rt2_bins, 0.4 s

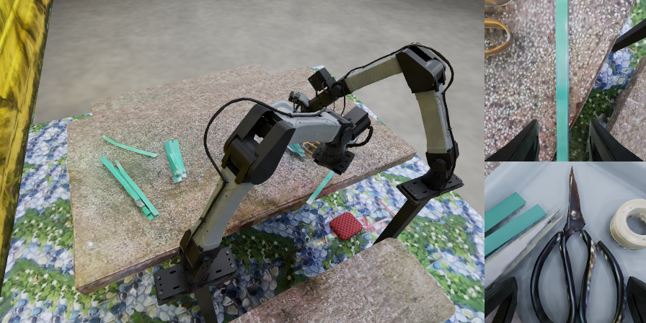R 450 -131 21, 32 58 -75, 85 -53 -4, 92. L 139 -84 80, 21 -34 -92, -87 -50 -1, 42. Camera -291 385 715, 64 -25 -73, -36 -93 0

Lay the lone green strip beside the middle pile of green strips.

0 107 116 173 129 127 128 19 136 113 89 129 127 127 159
